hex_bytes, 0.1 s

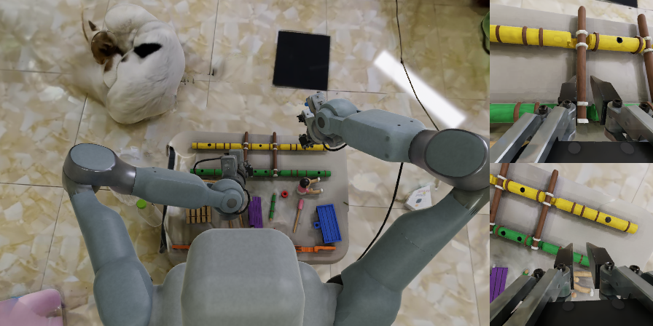R 193 1144 491, -11 98 17, 93 4 35, 16. L 0 1245 476, 15 76 63, 98 -18 -2, 16. Camera 1285, 0 94 35, 100 0 0

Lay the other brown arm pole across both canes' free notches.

800800800800800800D85800800800800800800D83
